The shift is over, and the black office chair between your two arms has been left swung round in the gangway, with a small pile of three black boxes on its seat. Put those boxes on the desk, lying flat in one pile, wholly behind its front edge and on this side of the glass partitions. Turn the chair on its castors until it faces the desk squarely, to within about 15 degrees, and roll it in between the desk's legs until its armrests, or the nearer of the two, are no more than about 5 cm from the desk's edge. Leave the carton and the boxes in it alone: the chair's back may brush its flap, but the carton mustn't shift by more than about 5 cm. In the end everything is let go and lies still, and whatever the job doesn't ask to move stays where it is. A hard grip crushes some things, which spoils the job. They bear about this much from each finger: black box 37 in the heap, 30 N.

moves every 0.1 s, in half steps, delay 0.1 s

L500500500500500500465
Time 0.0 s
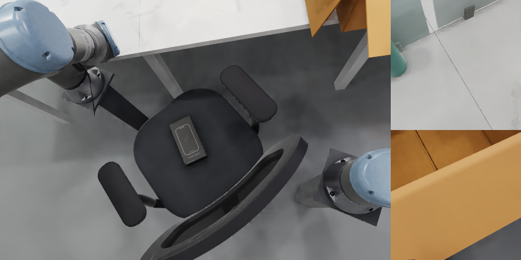C570 R615605344519589541591499459088 L369602452518588544592501461087

L500500500500500500465
L500500500500500500465
hold
L500500500500500500474
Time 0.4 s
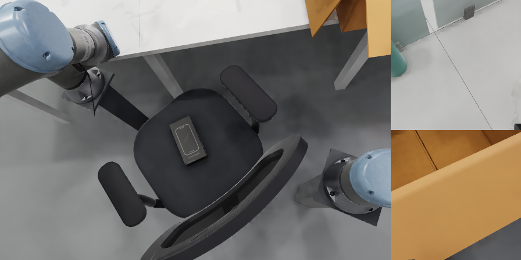C570 R615605344519589541591499459088 L369602452518588544592501461062

L500500500500500500490
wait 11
L504502499500502500500
L514508499498508502500
L532516495499520504500
L554528492498532509500
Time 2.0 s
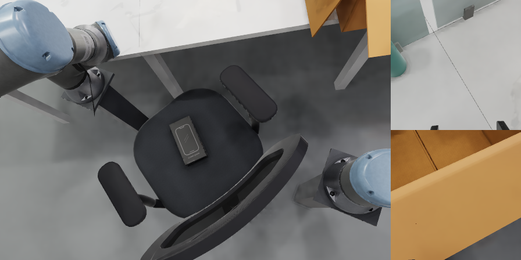C570 R615605344519589541591499459088 L370602452518588544592501460052

L576540484499548513500
L601552477497562515500
L623564465498576519500
L643576453499588521500
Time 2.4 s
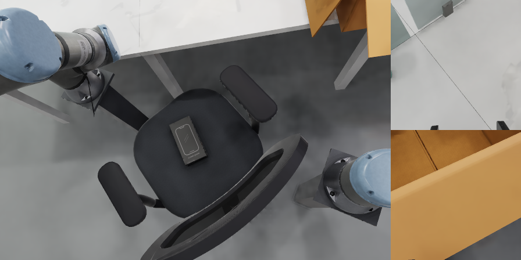C570 R615605344519589541591499459088 L379607450522589539581505442052

L659586435499600523500
L673594415500610527500
L682602392502620528500
L687610369502628528500
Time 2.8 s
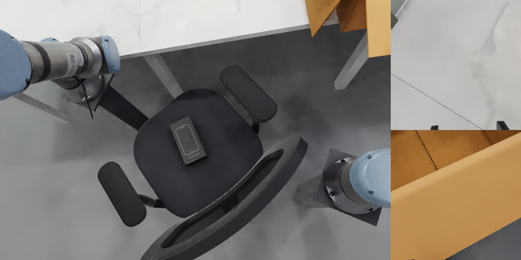C570 R615605344519589541591499459088 L399618442527592528549511414052

L688616344505636530500
L641590373505606521500
L635594354505610521500
L628598333507616521500
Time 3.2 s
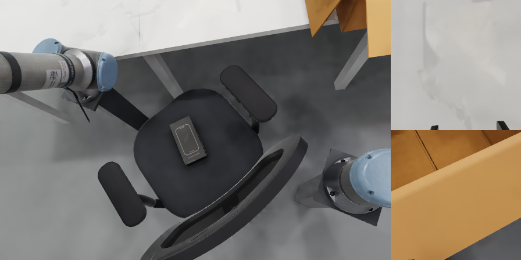C570 R615605344519589541591499459088 L419630426528595515499516401052

L627608302507630523500
L598588336506604519500
L587592316508612519500
L575596298510618518500
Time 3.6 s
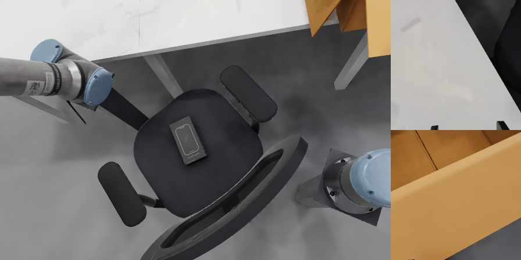C570 R615605344519589541591499459088 L433641405525597505453516413052

L562606272511630520500
L544586315510604516500
L528588303510610516500
L513590296510612516500
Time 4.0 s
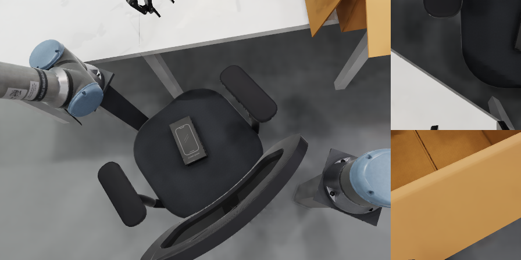C570 R615605344519589541591499459088 L441653381518598498417514446052

L497594281512622516500
L479598273512628516500
L461596277512626516500
L446592291511622514500
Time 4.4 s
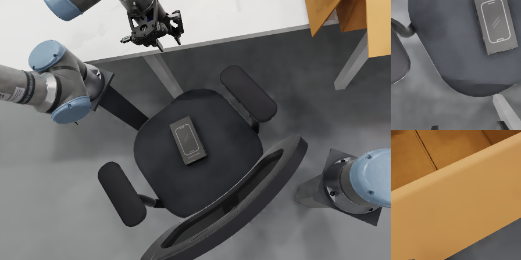C570 R615605344519589541591499459088 L440664355510599496401510494052

L436584312511612512500
L431576333510602510500
L431564360508590508500
L437554385508576508500
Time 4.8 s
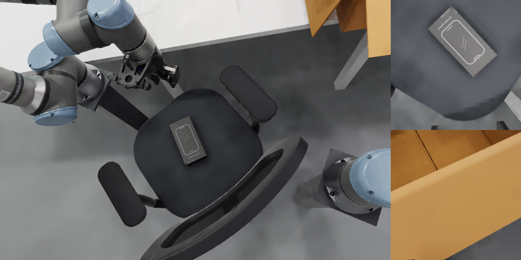C570 R615605344519589541591499459088 L433674333503600497408504539052

L447542412506560507500
L459530438505544505500
L475520461503528503500
L484512477502516502500
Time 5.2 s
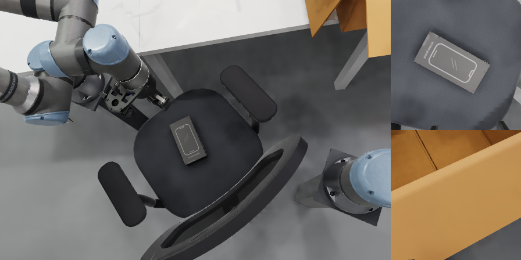C570 R615605344519589541591499459088 L427678323500600499420501560052

L491506488500508500500
L497504495
hold
hold
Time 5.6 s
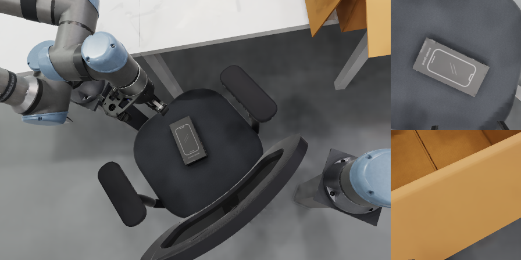C570 R615605344519589541591499459088 L426679322500600500422500562052

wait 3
L504506501500502500500
L517522504502504502500
L535550508502510502500
L555584514502516502500
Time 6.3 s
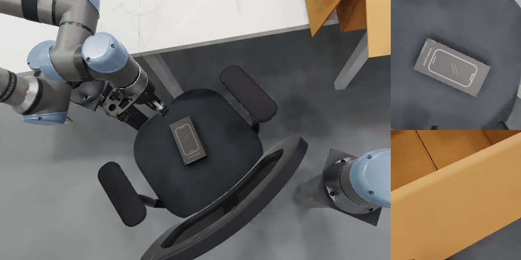C570 R615605344519589541591499459088 L427681321500600500423500564052

L570620519502522502500
L578654525502528502500
L577684532502534502500
L566708536504536501500
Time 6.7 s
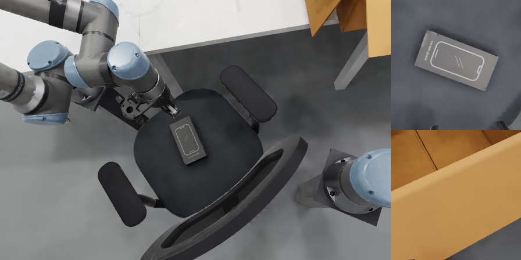C570 R615605344519589541591499459088 L435693323500600500428500570052

L551724542505540503500
L530732542505540503500
L510730543503540503500
L491718541503538503500
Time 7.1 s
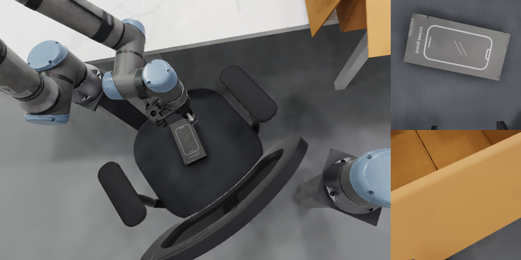C570 R615605344519589541591499459088 L442722328499600502442498581052

L476698536503536503500
L466672532503532503500
L463638527502526502500
L468602520502518502500
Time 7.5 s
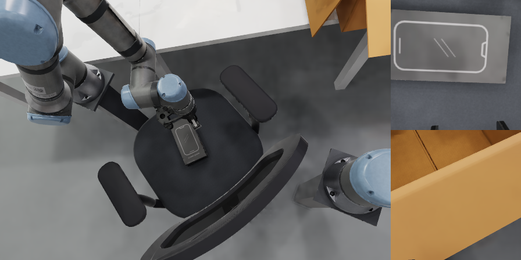C570 R615605344519589541591499459088 L440743332499600503453496588052

L476564514500512502500
L485538507500506502500
L493520504
L497510503
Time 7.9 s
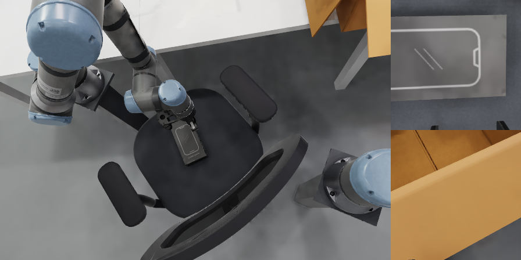C570 R615605344519589541591499459088 L437752334498600504459496591052

L498506500
hold
hold
hold
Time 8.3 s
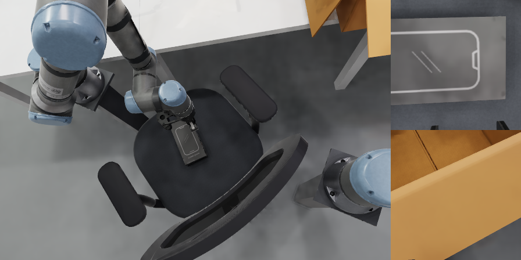C570 R615605344519589541591499459088 L437753334498600504459496591052

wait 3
L503510503
L506522507
L508532508
L509540510
L511544512500502500500
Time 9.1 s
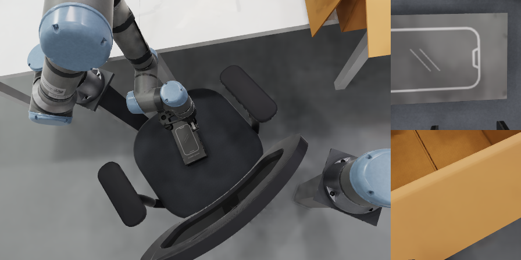C570 R615605344519589541591499459088 L438756335498600504459496591052

L511546512
L511546512
L509536510
L506538507
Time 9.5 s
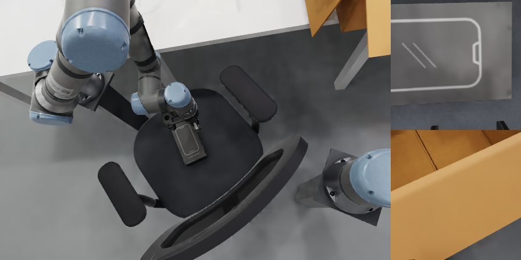C570 R615605344519589541591499459088 L439761336498600504459496591052

L503538505
L500542502
L500546502
L500548500
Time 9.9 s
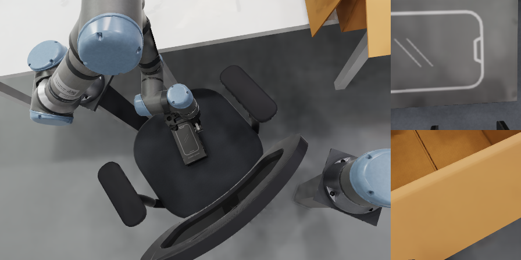C570 R615605344519589541591499459088 L439765337498600504460496591052

L500550500
L500546500
L498540500
L498536500
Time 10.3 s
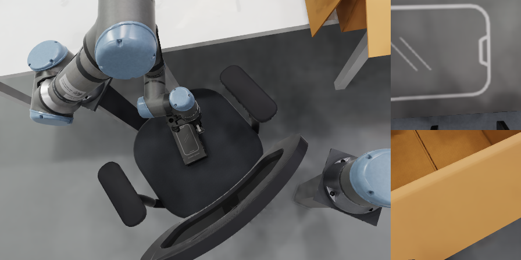C570 R615605344519589541591499459088 L439772337498600504460496591052

L496528499
L494524499
L489518496
L486512493
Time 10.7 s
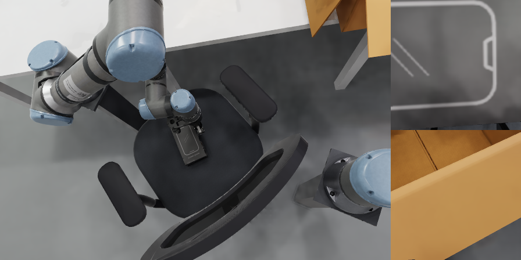C570 R615605344519589541591499459088 L439775337498600504460496591052

L475508491500494500500
L467504489500488500500
L457502489500482500500
L453500490500480500500
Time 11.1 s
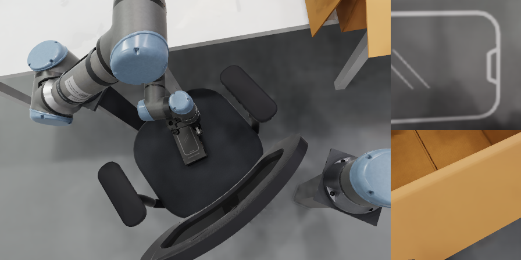C570 R615605344519589541591499459088 L436776336498600504457496590052

L448500489500478500500
L455500492500482500500
L457500489500480500500
L457500489500478500500
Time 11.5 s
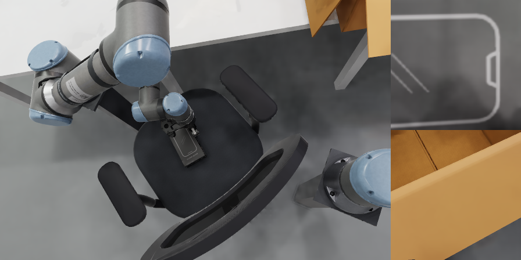C570 R615605344519589541591499459088 L431776335498600504449496586052

L454500486500474500500
L451500485500472500500
L456500488498476502500
L456500486498474502500
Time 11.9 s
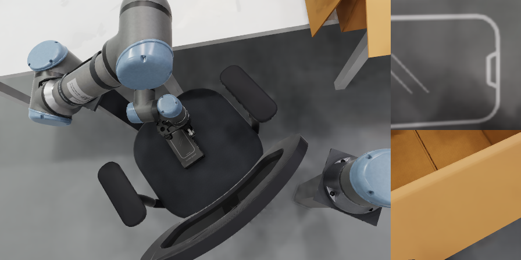C570 R615605344519589541591499459088 L427776333498600504442496581052

L457500483498474502500
L455500482500472500500
L452500478500472500500
L459500481500476500500
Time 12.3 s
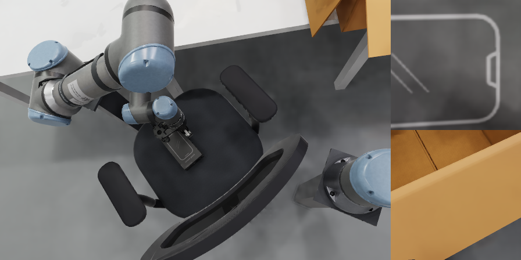C570 R615605344519589541591499459088 L421776331497600503432496573052

L458500479500476500500
L460500478500474500500
L457500475498472500500
L455500473498472500500
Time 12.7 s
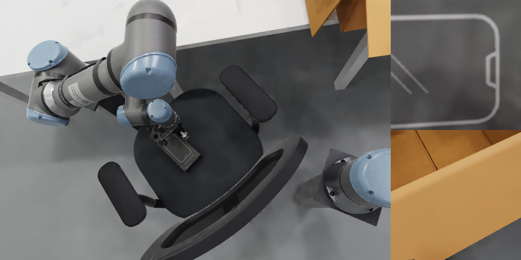C570 R615605344519589541591499459088 L417776329497600503425496566052

L462500476498476502500
L462500476500476502500
L463500474500474502500
L460500470500472500500
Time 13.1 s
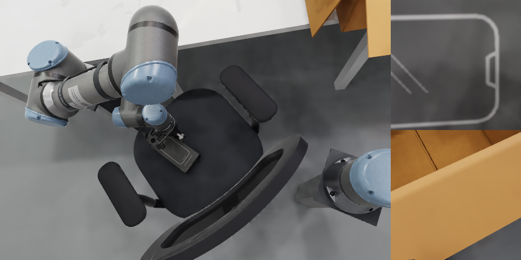C570 R615605344519589541591499459088 L412776326497600503418496557052

L460498468500470500500
L465498473500476500500
L473498480500482500500
L483500488498490500500
